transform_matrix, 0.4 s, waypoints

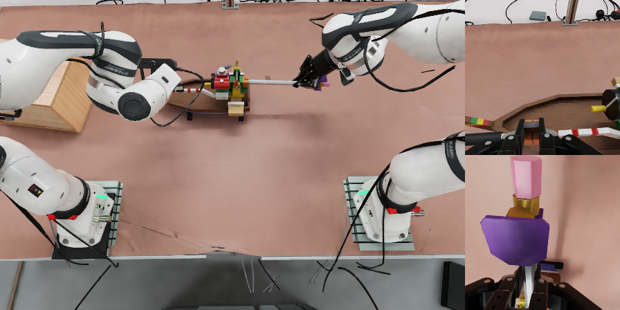R 404 -239 163, 4 53 -85, -100 3 -3, 17. L 364 216 225, 71 -3 -71, -4 -100 1, 20. Camera -225 8 1027, 37 -1 -93, -2 -100 0
right matrix: -0.014 -0.999 0.041 0.404 -0.849 0.033 0.527 -0.239 -0.528 -0.028 -0.849 0.163; gripper: 0.017
left matrix: 0.706 -0.043 0.706 0.364 -0.026 -0.999 -0.035 0.216 0.707 0.006 -0.707 0.225; gripper: 0.020

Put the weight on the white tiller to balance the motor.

right matrix: -0.014 -0.999 0.042 0.404 -0.849 0.034 0.527 -0.239 -0.528 -0.028 -0.849 0.163; gripper: 0.000
left matrix: 0.703 -0.044 0.710 0.367 -0.025 -0.999 -0.037 0.215 0.711 0.008 -0.703 0.222; gripper: 0.000
